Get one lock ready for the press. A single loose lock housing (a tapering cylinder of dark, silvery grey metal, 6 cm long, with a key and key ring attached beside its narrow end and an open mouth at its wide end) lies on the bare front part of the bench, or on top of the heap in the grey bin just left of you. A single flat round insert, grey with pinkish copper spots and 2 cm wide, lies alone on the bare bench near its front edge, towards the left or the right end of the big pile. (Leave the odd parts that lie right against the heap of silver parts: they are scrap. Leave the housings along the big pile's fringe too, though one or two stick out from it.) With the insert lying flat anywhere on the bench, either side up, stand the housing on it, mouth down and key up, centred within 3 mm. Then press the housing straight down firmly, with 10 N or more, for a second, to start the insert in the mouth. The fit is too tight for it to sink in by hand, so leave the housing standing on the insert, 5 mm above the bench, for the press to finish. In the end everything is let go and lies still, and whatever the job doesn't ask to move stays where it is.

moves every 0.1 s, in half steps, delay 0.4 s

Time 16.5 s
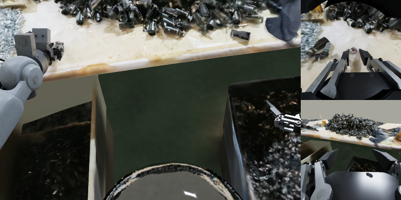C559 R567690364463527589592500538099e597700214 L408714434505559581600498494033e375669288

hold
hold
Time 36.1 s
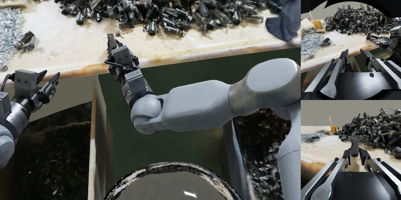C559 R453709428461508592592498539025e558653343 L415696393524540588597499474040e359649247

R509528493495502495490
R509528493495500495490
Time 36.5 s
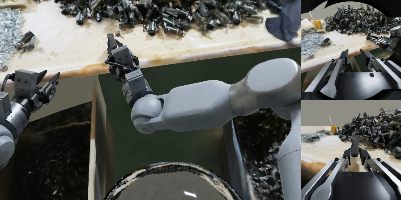C559 R453709428461508592592499539025e558653343 L415696393524540588597499474040e359649247

R504504500498502500490
R504498502
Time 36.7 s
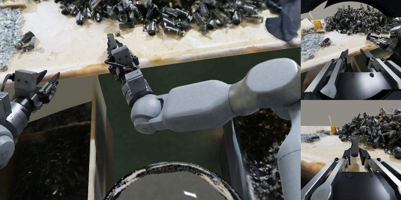C559 R453709428461508592592498539025e558653343 L415696393524540588597499474040e359649247

R502494502500500500490
R504492502
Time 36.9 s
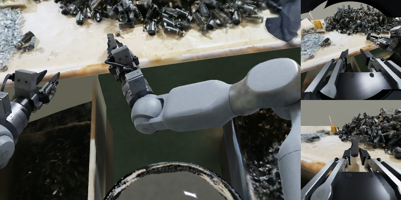C559 R453709428461508592592498539025e558653343 L415696393524540588597499474040e359649247

R506492503
R504494502
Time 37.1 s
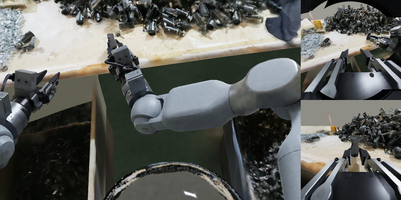C559 R453709428461508592592499539025e558653343 L415696393524540588597499474040e359649247

R502496502
R502496502
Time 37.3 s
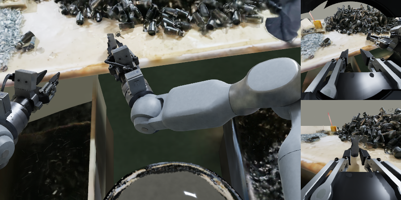C559 R454709428461508592592499539025e558652343 L415696393524540588597499474040e359649247

R502496502
R502496502
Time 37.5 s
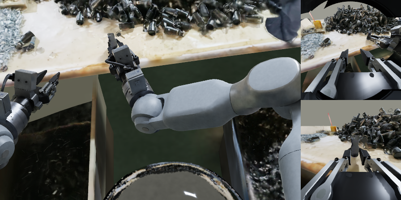C559 R454709428461508592592499539025e558652343 L415696393524540588597499474040e359649247

R502496502
R502496502
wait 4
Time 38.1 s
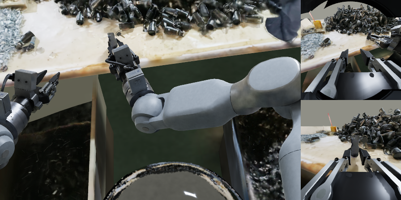C559 R454709428461508592592499539025e558652343 L415696393524540588597499474040e359649247

R500502502
R500506502
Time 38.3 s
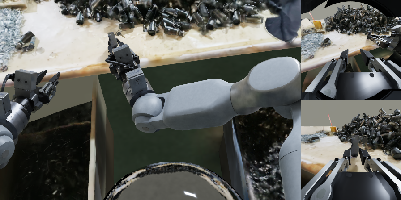C559 R454708428461508592592499539025e559652343 L415696393524540588597499474040e359649247

R500508502
R498512500
R498516496
R501518494498500498490
R503518494
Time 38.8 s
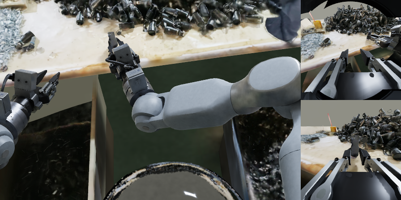C559 R454708429462508592592499539025e558652343 L415696393524540588597499474040e359649247

R503522492496500498490
R505528491494500497490
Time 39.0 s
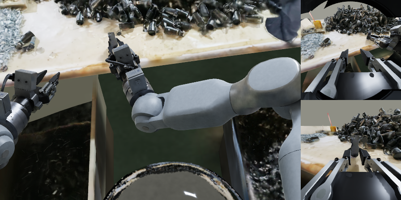C559 R454709429462508592592499539025e558652343 L415696393524540588597499474040e359649247

R505530489495500495490
R505530491495500495490
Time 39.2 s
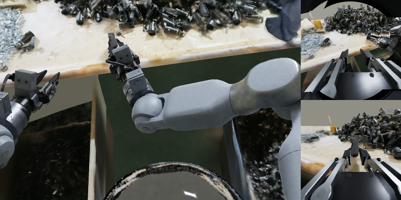C559 R454709429461508592592499539025e558653343 L415696393524540588597499474040e359649247

R503530490494502497490
R505530491
R505530491
R503530490
R503530490
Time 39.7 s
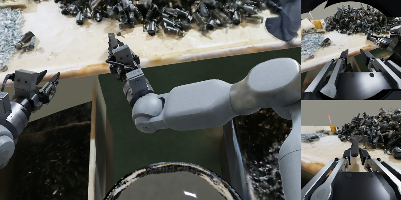C559 R454709428461508592592498539025e558653343 L415696393524540588597499474040e359649247

R505530491
R505530491
